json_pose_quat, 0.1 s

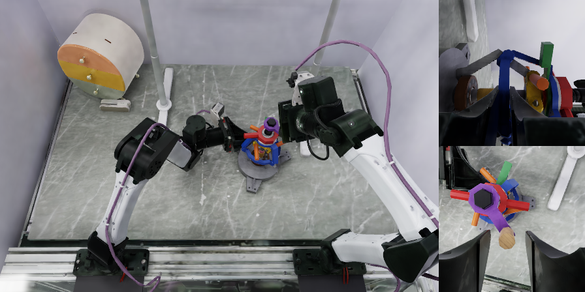R 288 -172 260, 67 19 -72, 27 -96 0, 44. L 355 -96 99, 26 -96 -1, 1 0 100, 12. Camera -175 42 954, 51 -4 -86, -1 -100 4
{"right": {"position": [0.288, -0.172, 0.260], "rotation": [0.052, -0.919, -0.127, -0.370], "gripper": 0.044}, "left": {"position": [0.355, -0.096, 0.099], "rotation": [0.699, 0.702, 0.099, 0.090], "gripper": 0.012}}

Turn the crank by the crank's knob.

{"right": {"position": [0.288, -0.171, 0.258], "rotation": [0.051, -0.919, -0.125, -0.371]}, "left": {"gripper": 0.000}}
